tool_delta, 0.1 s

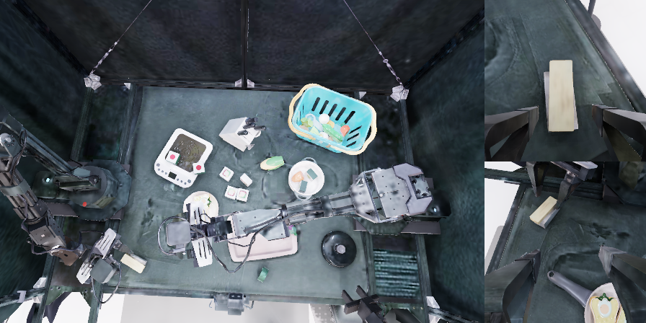R -182 731 4, -81 57 -14, -18 -1 98, 52. L -369 890 -63, 47 84 -26, -50 1 -87, 52. Camera 935, 0 96 28, 100 0 0

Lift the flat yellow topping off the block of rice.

R500500500 L496497506501499500493
